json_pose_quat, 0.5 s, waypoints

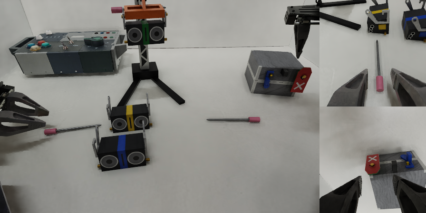R 319 -341 138, 9 -9 -99, 34 94 -6, 43. L 205 266 45, 21 -88 -43, -97 -23 -2, 31. Camera -108 0 315, 79 2 -61, 1 -100 -2
{"right": {"position": [0.319, -0.341, 0.138], "rotation": [0.053, 0.169, 0.983, -0.039], "gripper": 0.043}, "left": {"position": [0.205, 0.266, 0.045], "rotation": [0.325, 0.658, -0.530, 0.425], "gripper": 0.031}}

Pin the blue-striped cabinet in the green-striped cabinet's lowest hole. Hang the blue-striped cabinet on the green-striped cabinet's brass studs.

{"right": {"position": [0.297, -0.279, 0.133], "rotation": [0.295, 0.243, 0.919, 0.095], "gripper": 0.050}, "left": {"position": [0.203, 0.265, 0.035], "rotation": [0.328, 0.659, -0.529, 0.422], "gripper": 0.030}}
